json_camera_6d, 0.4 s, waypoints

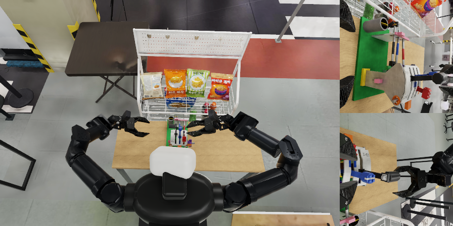R 109 104 1221, -87 23 43, 4 -85 53, 36. L -131 102 1340, 88 20 43, 5 86 -50, 80. Camera 1347, 1 -50 -86
{"right": {"position": [0.109, 0.104, 1.221], "rotation": [-0.483, -0.477, -0.734, 0.039, -0.849, 0.527], "gripper": 0.036}, "left": {"position": [-0.131, 0.102, 1.340], "rotation": [0.475, -0.465, -0.747, 0.053, 0.863, -0.503], "gripper": 0.080}}

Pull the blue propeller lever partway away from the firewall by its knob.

{"right": {"position": [0.091, 0.091, 1.229], "rotation": [-0.485, -0.580, -0.654, 0.045, -0.763, 0.644], "gripper": 0.037}, "left": {"position": [-0.131, 0.103, 1.340], "rotation": [0.474, -0.465, -0.748, 0.053, 0.863, -0.503], "gripper": 0.080}}
